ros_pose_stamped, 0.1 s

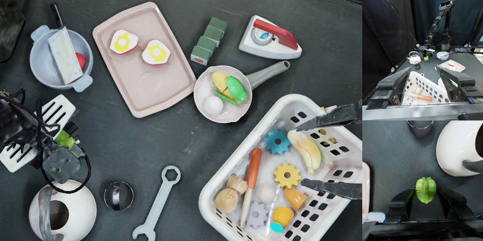R 175 -208 22, 12 24 -96, 90 -43 1, 46. L 83 179 251, 31 -95 -10, -95 -30 -8, 62. Camera 161 27 756, -14 -4 -99, -30 95 0
right_pose: {position: {x: 0.1746, y: -0.2085, z: 0.0222}, orientation: {x: -0.839, y: -0.527, z: -0.116, w: 0.069}}
right_gripper: {position: 0.0456}
left_pose: {position: {x: 0.0834, y: 0.1792, z: 0.2514}, orientation: {x: 0.583, y: -0.458, z: 0.558, w: 0.374}}
left_gripper: {position: 0.0618}

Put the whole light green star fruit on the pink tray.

right_pose: {position: {x: 0.1746, y: -0.2086, z: 0.0312}, orientation: {x: -0.839, y: -0.527, z: -0.115, w: 0.072}}
right_gripper: {position: 0.0410}
left_pose: {position: {x: 0.0835, y: 0.1793, z: 0.2514}, orientation: {x: 0.584, y: -0.458, z: 0.557, w: 0.373}}
